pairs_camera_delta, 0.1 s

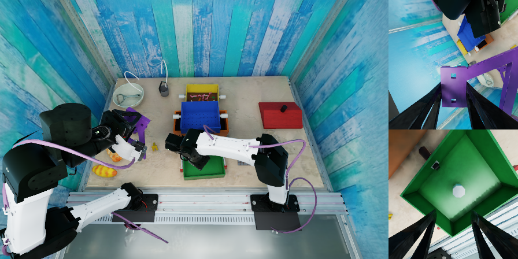R 15 136 801, 12 35 93, 77 56 -31, 55. L -168 -25 504, 46 -41 79, -49 63 61, 40. Camera 852, -2 -49 -87

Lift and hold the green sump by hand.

R: position x=+12 y=+6 z=+18 rotation rx=+2.6 ry=+3.7 rz=-1.0 grip=+1 | L: position x=+0 y=+0 z=+0 grip=-40
